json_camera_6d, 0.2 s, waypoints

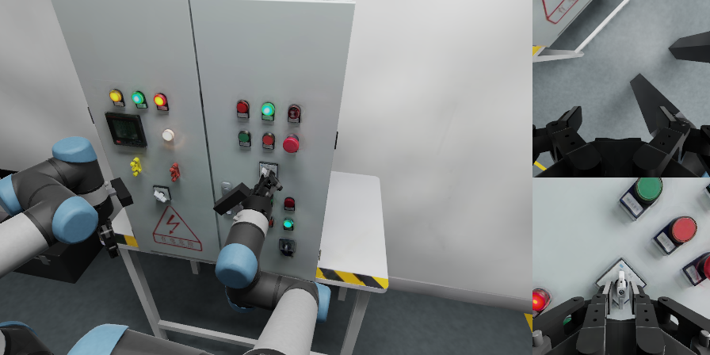R 1 3 856, 21 -60 78, 68 -49 -55, 21. L -409 173 884, 0 81 59, 58 48 -66, 85. Camera 965, -1 -79 -61
{"right": {"position": [0.001, 0.003, 0.856], "rotation": [-0.707, -0.640, -0.303, 0.677, -0.486, -0.552], "gripper": 0.021}, "left": {"position": [-0.409, 0.173, 0.884], "rotation": [0.815, -0.337, 0.472, 0.579, 0.480, -0.659], "gripper": 0.085}}

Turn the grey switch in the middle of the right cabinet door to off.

{"right": {"position": [0.001, 0.001, 0.858], "rotation": [-0.707, -0.635, -0.310, 0.677, -0.483, -0.556], "gripper": 0.020}, "left": {"position": [-0.409, 0.173, 0.884], "rotation": [0.815, -0.337, 0.472, 0.579, 0.480, -0.659], "gripper": 0.085}}
